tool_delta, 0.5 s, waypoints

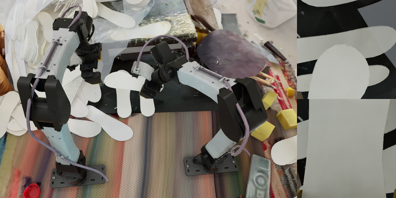R -19 755 511, -54 81 24, 28 -10 95, 66. L -200 702 548, 17 98 13, -5 -13 99, 91. Camera 893, -1 86 51, 100 1 0

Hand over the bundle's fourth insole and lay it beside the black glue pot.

R438507494463496555494 L676504486496507437501
